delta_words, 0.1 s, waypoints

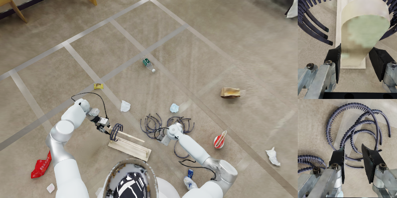R 104 1399 429, -28 91 29, -81 -39 44, 23. L -248 1347 407, 55 76 -35, -37 -16 -92, 38. Camera 1510, 2 89 45, 100 -2 0

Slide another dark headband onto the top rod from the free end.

R right 4 away 1 ccw 1 tipright 2 open 1 L right 1 down 1 tipaway 0 close 38
